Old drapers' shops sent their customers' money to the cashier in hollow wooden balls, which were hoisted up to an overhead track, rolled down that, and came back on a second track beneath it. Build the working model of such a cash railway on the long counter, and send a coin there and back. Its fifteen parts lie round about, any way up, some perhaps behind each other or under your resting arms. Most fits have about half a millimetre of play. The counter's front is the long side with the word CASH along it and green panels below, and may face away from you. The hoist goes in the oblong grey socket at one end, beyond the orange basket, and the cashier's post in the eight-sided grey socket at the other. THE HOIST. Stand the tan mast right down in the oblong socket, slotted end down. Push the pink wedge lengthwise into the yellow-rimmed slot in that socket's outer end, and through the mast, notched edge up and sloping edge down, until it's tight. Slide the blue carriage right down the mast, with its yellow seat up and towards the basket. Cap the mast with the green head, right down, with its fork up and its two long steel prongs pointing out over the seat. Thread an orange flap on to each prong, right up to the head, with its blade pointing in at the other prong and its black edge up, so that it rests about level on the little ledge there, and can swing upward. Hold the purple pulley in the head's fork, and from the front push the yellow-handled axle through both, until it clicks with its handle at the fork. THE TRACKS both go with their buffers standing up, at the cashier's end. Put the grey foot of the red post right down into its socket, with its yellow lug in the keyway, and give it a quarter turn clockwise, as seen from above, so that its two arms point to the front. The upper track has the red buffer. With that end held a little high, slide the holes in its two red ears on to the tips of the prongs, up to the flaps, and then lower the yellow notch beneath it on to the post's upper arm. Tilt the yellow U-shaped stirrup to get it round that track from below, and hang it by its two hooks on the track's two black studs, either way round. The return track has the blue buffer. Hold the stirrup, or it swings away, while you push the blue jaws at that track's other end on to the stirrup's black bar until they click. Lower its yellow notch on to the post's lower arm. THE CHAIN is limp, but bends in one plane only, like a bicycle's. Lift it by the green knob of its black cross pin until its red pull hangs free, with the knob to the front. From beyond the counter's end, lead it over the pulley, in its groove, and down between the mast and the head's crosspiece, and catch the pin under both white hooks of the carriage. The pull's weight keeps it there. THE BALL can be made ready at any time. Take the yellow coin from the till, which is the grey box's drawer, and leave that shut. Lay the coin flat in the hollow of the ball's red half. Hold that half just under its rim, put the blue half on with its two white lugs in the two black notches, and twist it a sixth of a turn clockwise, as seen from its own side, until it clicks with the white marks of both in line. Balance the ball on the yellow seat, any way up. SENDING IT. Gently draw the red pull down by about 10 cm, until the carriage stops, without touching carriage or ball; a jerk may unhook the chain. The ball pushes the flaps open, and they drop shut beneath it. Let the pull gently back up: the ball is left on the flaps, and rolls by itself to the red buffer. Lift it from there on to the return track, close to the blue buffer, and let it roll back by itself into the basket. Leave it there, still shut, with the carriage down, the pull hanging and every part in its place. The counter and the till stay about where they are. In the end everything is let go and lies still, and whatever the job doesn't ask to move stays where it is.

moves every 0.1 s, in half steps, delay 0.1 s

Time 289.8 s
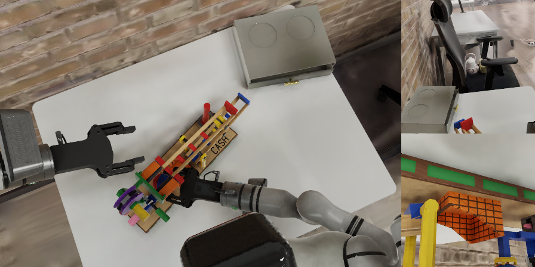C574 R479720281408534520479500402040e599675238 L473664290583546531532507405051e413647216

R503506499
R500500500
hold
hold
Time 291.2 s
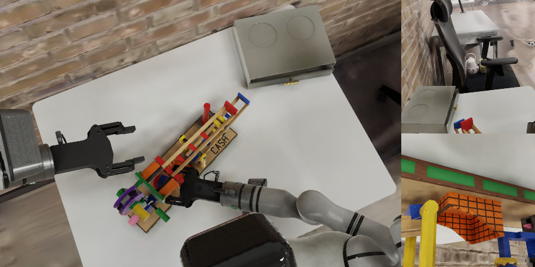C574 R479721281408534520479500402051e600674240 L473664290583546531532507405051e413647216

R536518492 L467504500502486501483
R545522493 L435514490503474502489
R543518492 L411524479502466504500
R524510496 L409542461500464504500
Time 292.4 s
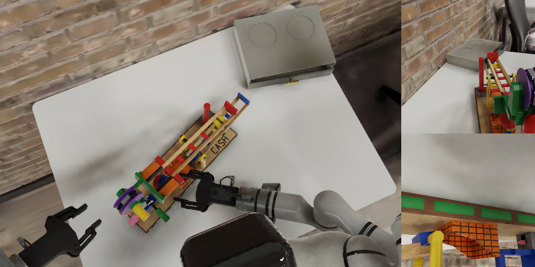C574 R488725279408534520479499402051e602672233 L449692258559550563572504430035e433659167

L522530462496492495500e553514477
L511510483
L503504492
hold
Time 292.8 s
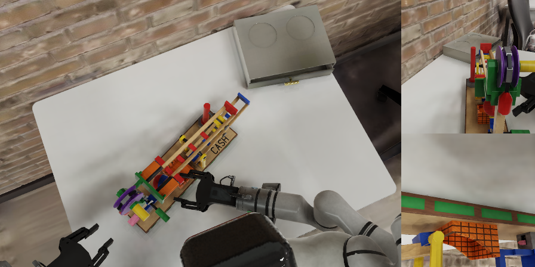C574 R488725279408534520479500402051e602672233 L453698251558550565574500433035e442661161

hold
L508494510501500498500
L518488521
L526482530505500496500
L527482532505500496500
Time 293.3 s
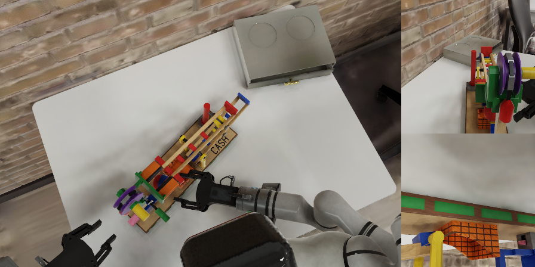C574 R488725279408534520479500402051e602672233 L455696254558549565575500434035e443662162

L527494529
L523506527
L520514525
L518514523
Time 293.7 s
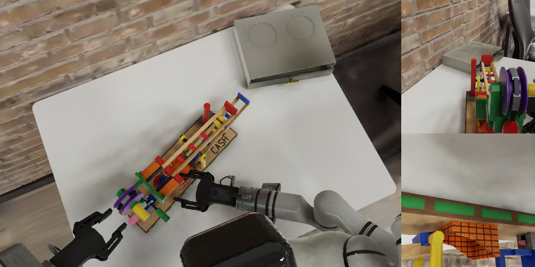C574 R488725279408534520479500402051e602672233 L460696260559547566575500434035e444664164

L518512521
L517510518
L510504511501502498466
L502500504501500498466
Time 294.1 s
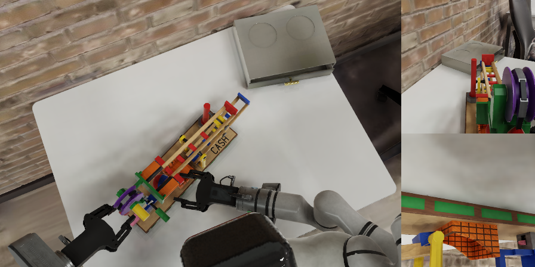C574 R488725279408534520479500402051e602672233 L463699263559547566575500433028e445667166

L502498501500500500479
L502498501500500500483
L500500500500500500483
L500500500500500500483
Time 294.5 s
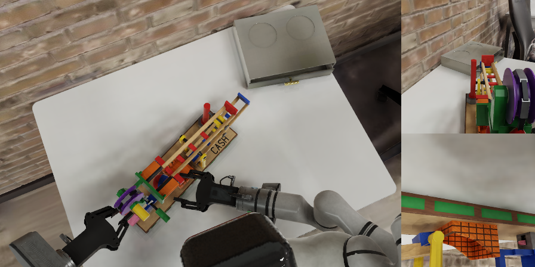C574 R488725279408534520479500402051e602672233 L463699264559547566574500433018e445667167

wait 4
L498504499
L498510496
L496512495
L496514495
L496512495
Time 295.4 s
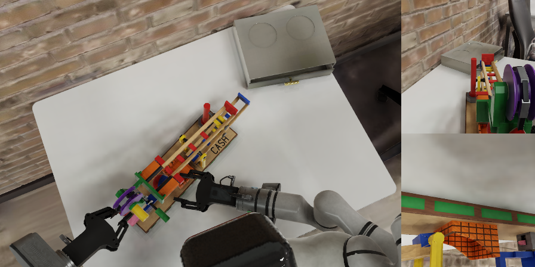C574 R488725279408534520479500402051e602672233 L463700263559546566574500433018e446667167

L497514493
L497516493
L497514493
L495516492
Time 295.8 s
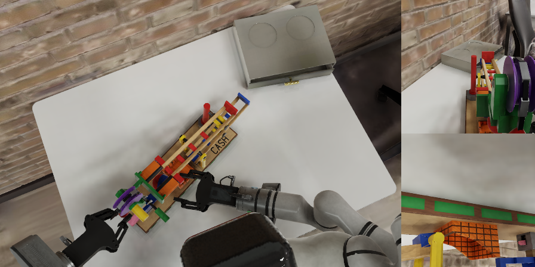C574 R488725279408534520479500402051e602672233 L462702263559546566574500433018e446667167

L495518492
L497516493
L497516493
L496518495
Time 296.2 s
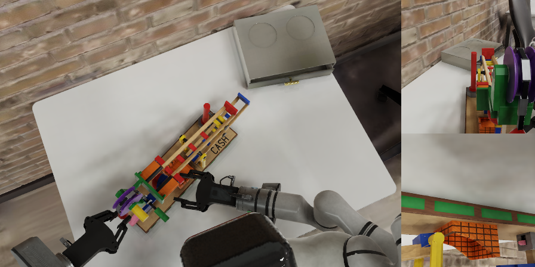C574 R488725279408534520479500402051e602672233 L462704262559546566574500433018e447668167

L496518495
L498516496
L499518497
L501516498
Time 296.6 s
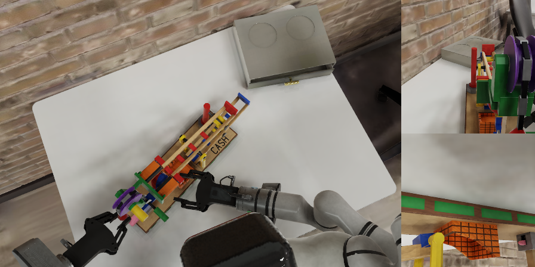C574 R488725279408534520479500402051e602672233 L461707262559546566575500433018e447668167

L499516497
L499518497
L499518497
L500516500
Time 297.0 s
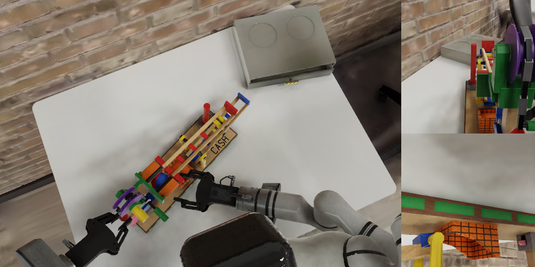C574 R488725279408534520479500402051e602672233 L461710261559546566575500433018e448669167

L500516500
L498516499
L498516499
L499518497
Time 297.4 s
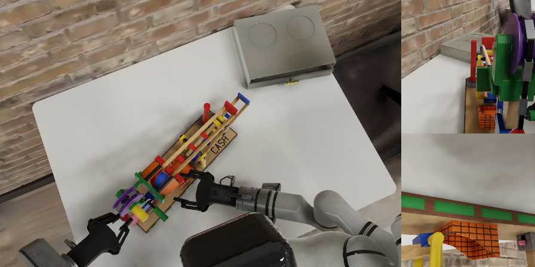C574 R488725279408534520479500402051e602672233 L461712261559546566574500433018e448669168

L501516498
L500516500
L498518499
L498516499
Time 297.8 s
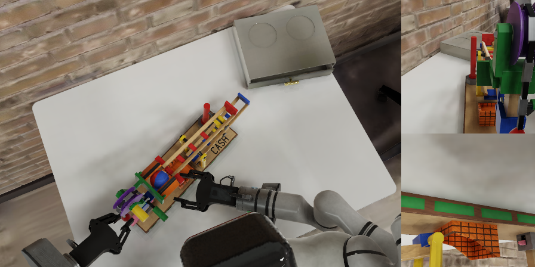C574 R488725279408534520479500402051e602672233 L461715261559546566574500433018e449670169

L499516497
L501518498
L500516500
L500516500
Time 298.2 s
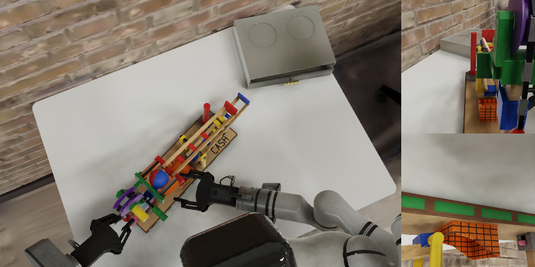C574 R488725279408534520479500402051e602672233 L461718261559546566575500433018e449670169

L498518499
L499516497
L499514497
L498514499
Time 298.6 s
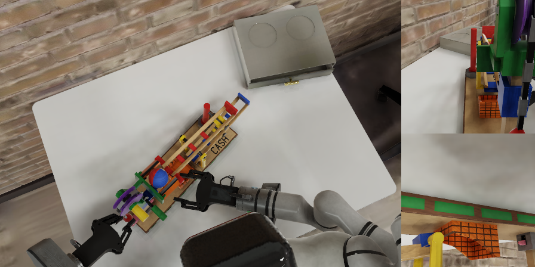C574 R488725279408534520479500402051e602672233 L461720261559546566575500433018e449671170

L500512500
L500510500
L499512497
L499512497
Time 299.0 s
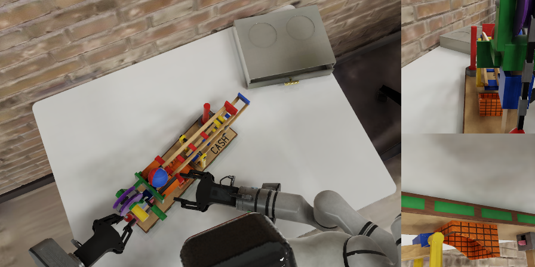C574 R488725279408534520479500402051e602672233 L461722261559546566575500433018e450671171

L501512498
L500510500
L498512499
L499512497
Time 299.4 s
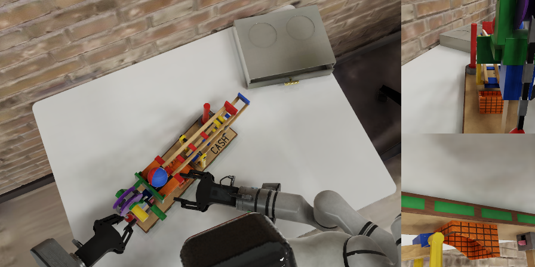C574 R488725279408534520479500402051e602672233 L461723262559546566574500433018e450672171

L500500500
L500500500500500500490
hold
hold
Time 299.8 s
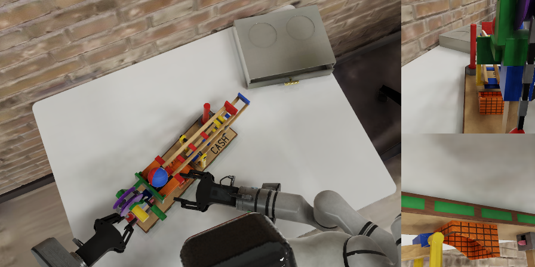C574 R488725279408534520479500402051e602672233 L462723262559546566574501433018e450672172

hold
L498494499
L498484496
L498480496
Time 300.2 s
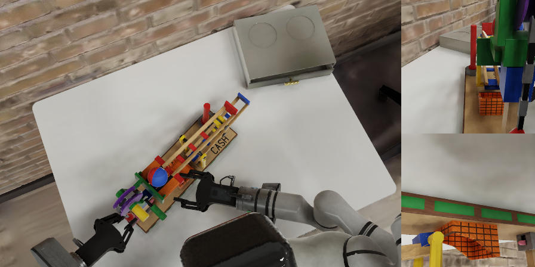C574 R488725279408534520479500402051e602672233 L462722262559546566574500433018e450672171

L498478496497500501490
L497476498
L498476496
L499472497
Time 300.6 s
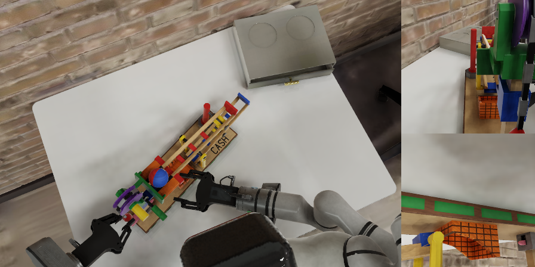C574 R488725279408534520479500402051e602672233 L461718261559547565574500433018e449671170

L500466500
L500464500
L501464498
L501464498
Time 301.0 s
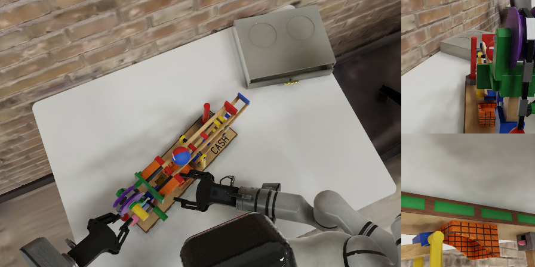C574 R488725279408534520479500402051e602672233 L461712261559547566574500433018e448669168

L501466498
L502468501
L505470503
L508470505
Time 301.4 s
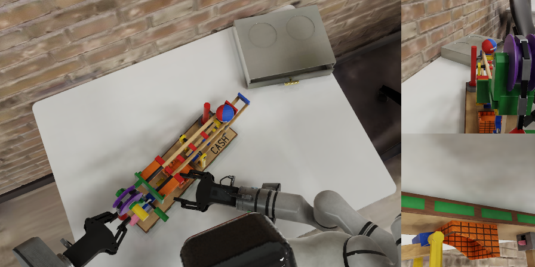C574 R488725279408534520479500402051e602672233 L461706262559547566575500433018e447668167

L507470507
L507470507
L509470508
L507480504
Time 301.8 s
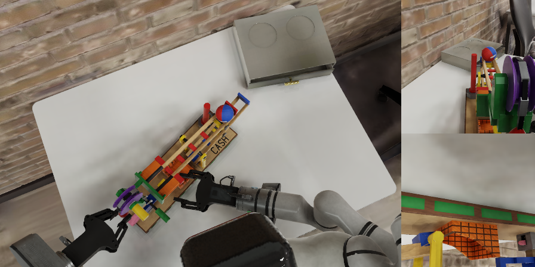C574 R488725279408534520479500402051e602672233 L463701263559547566575499434018e446667167

L503492502
hold
hold
L500498500500500500514
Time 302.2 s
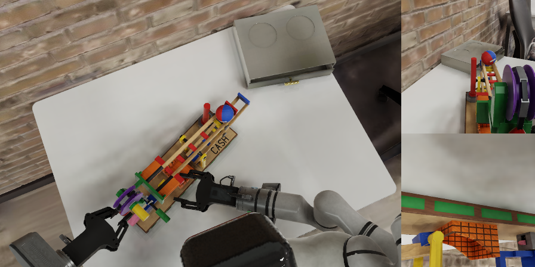C574 R488725279408534520479500402051e602672233 L463699263559547566575500433018e445667167

L500498500500500500512
L500498500500500500510
L502498501
L502498501
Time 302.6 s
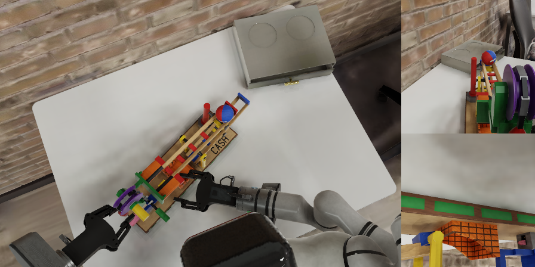C574 R488725279408534520479500402051e602672233 L463699263559547566575500433028e445667167

L500498500
hold
R511494490497496501507 L491492487
R520488480494494501507 L480484475
R542470467481478500500 L474480467
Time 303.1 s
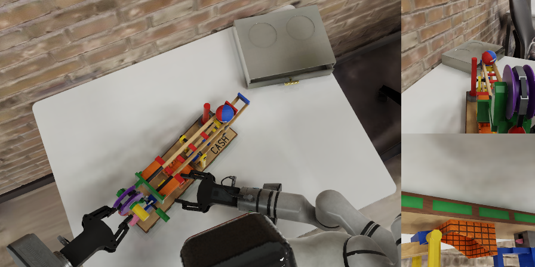C574 R490723277407534517481498402057e606670238 L461698261559547566575500434028e445666165

R558454456469462500500 L472480466
R564450474474454500500 L482504477496500502500
R557448489477454502500 L492528486495500504500
R546440510483454504500 L491574485489500510471
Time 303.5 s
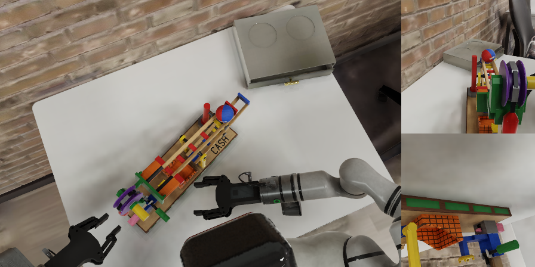C574 R500715271406533487505478403057e615664253 L457697257558549565575500433028e443664163

R537438524489454507500 L485608483483500513471
R527438548503462507500e468480603 L487628487479500515483
R519440559511466505500e462476594 L489632491480500516500
R513452577524474499500 L499622502484500514500
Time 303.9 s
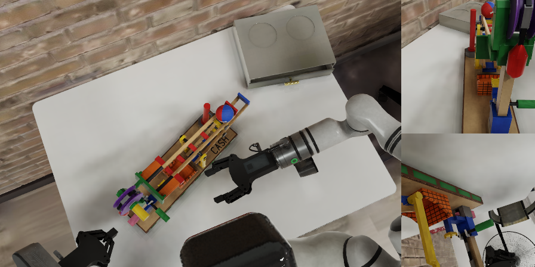C574 R507703278413529460534474409057e612658275 L455720253553562558574499433000e445666166

R506458591534478495500 L510610511488500511500
R505472605542484482500 L514570519494500506500
R503484611548488473500 L513538517
R510498608549490464500 L511514516499500502500
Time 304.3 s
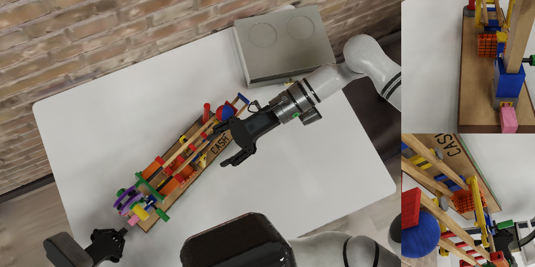C574 R509696297423547457545493411057e605647292 L456739255549569553574498433000e448671170

R514508601544492457500 L513506513
R525518587537488453500e442434553 L510500514
R535522579530488453500e430446548 L510500511
R533520549517488466500 L506500509
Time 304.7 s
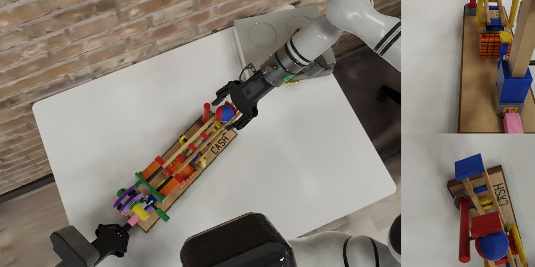C574 R513699317445578470550503414057e597632304 L458740257549570553575498433000e449672172

R527514529508490479500 L504498505
R517510511502496489500 L496498495
R504502500 L488498485
L478486474
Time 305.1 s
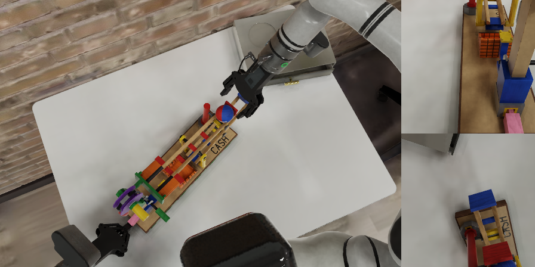C574 R518702322457586473555501416057e590628307 L457741257548570552574499433000e449672172

L473478468
L484484480
L497494493
L503496499
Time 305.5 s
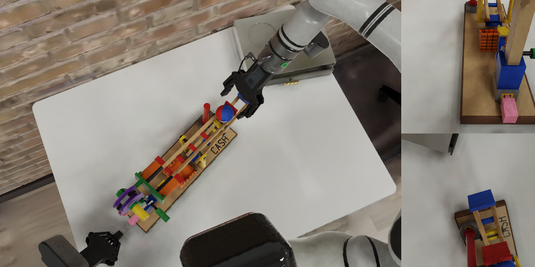C574 R518702322458586473555500416057e590628307 L453738253548570552574499433000e447670169

L502496501
L502496501
L502496501
L502496501
L502496501
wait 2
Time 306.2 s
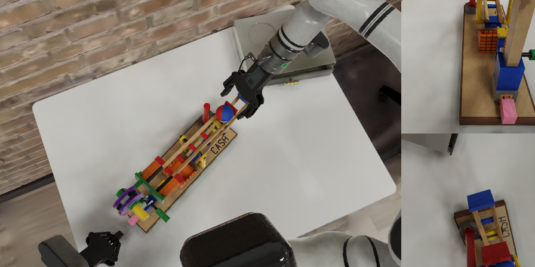C574 R518702322458586473555500416057e590628307 L453738253549570552574498433000e447670169

hold
R493512496
R488522493
R485530490
R483532489
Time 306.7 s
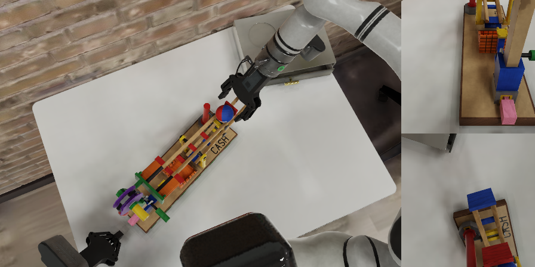C574 R517705321458586473555500416057e589629307 L454738253549570553574498433000e447670169

R483530489
R485526490
R493516496500500500460
R498506499500500500460
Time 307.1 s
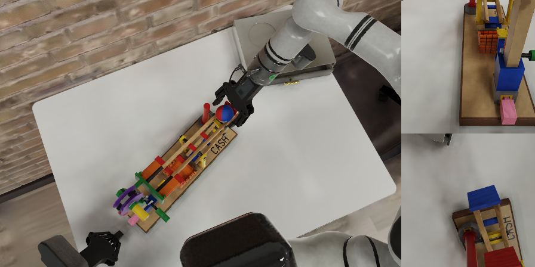C574 R514710319458586472555500416052e588632307 L453738253549570553574498433000e447670169

R499500502502500501460
R499500502502500501460
R501500503500500500460
R501500503500500500460
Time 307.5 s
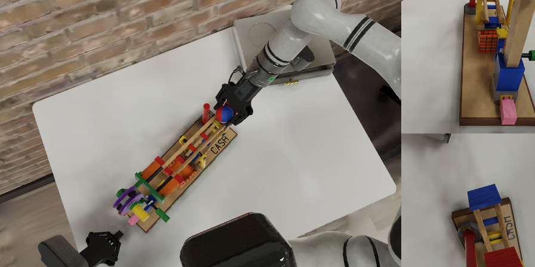C574 R513710319458586472555500416041e588633307 L453738253549570553574498433000e447670169

hold
hold
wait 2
R504474505
R506448509
